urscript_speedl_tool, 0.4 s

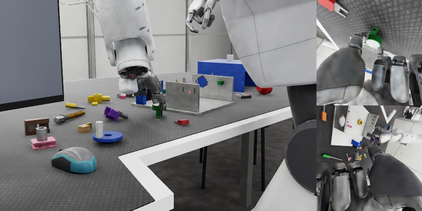R 151 6 1414, 1 78 -63, 68 -47 -57, 21, tips -50 -82 194, -47 -109 194, -28 -79 94, -8 -80 88, 11 -86 81. L -3 219 1075, 32 94 14, -39 0 92, 37, tips -51 76 191, -51 126 193, -26 85 90, -5 87 85, 13 92 75. Camera 251, 0 20 98, 100 0 0

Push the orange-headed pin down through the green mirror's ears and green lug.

speedl(in_tool([0.027, -0.013, 0.049, 0.21, -0.10, 0.23]), a=5) # right
rq_move(194) # right
set_thumb([0.000, 0.000, 0.000]) # right
set_index([0.000, 0.000, 0.000]) # right
set_middle([0.000, 0.000, 0.000]) # right
set_ring([0.000, 0.000, 0.000]) # right
set_little([0.000, 0.000, 0.000]) # right
speedl(in_tool([0.000, 0.000, 0.000, 0.00, 0.00, 0.00]), a=5) # left
rq_move(191) # left
set_thumb([0.000, 0.000, 0.000]) # left
set_index([0.000, 0.000, 0.000]) # left
set_middle([0.000, 0.000, 0.000]) # left
set_ring([0.000, 0.000, 0.000]) # left
set_little([0.000, 0.000, 0.000]) # left
